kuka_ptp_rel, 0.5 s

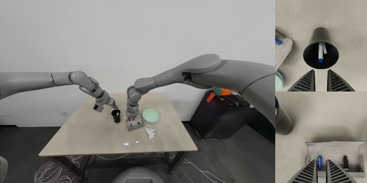R joints 49 -7 -123 -84 160 -26 -47, 510 74 91, 21 8 -97, 36 -93 0, 18. L joints -48 70 108 -112 76 -49 -18, 572 217 166, 41 -23 -88, 50 87 0, 25. Base. Camera 49 24 676, 85 0 -53, 1 -100 1

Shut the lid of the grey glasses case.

R: PTP_REL {A1 -0.31, A2 0.60, A3 0.00, A4 4.13, A5 -1.27, A6 -1.96, A7 1.77}
R: GRIP(18.4)
L: GRIP(26.4)
